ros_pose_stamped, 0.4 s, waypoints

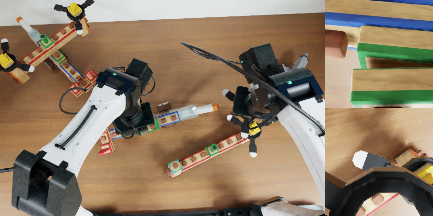R 273 -205 237, 23 -7 -97, -27 -96 0, 55. L 254 80 151, -15 -15 -98, 22 -97 12, 13. Camera 30 27 893, 36 -1 -93, -5 -100 -1
right_pose: {position: {x: 0.2731, y: -0.2049, z: 0.2365}, orientation: {x: 0.983, y: -0.136, z: 0.119, w: 0.019}}
right_gripper: {position: 0.0552}
left_pose: {position: {x: 0.2537, y: 0.0800, z: 0.1511}, orientation: {x: 0.988, y: 0.107, z: -0.082, w: 0.069}}
left_gripper: {position: 0.0130}

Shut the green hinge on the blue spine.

right_pose: {position: {x: 0.2732, y: -0.2050, z: 0.2364}, orientation: {x: 0.983, y: -0.136, z: 0.119, w: 0.019}}
right_gripper: {position: 0.0143}
left_pose: {position: {x: 0.2699, y: 0.0892, z: 0.1545}, orientation: {x: 0.937, y: 0.264, z: -0.199, w: 0.114}}
left_gripper: {position: 0.0000}
